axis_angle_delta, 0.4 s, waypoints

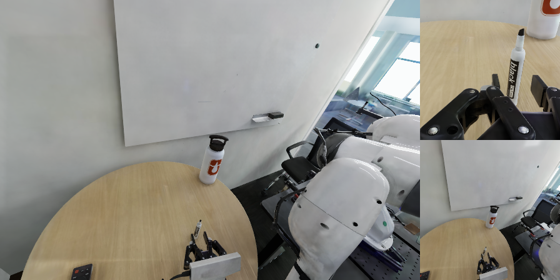R 206 565 64, 93 -24 -27, -25 -97 -1, 43. Camera -10 800 671, 66 -53 -54, -50 -84 21

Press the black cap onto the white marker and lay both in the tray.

position: -7.0 1.4 -2.0; rotation: 0.22 0.98 -0.02 19.3; gripper: 4.2
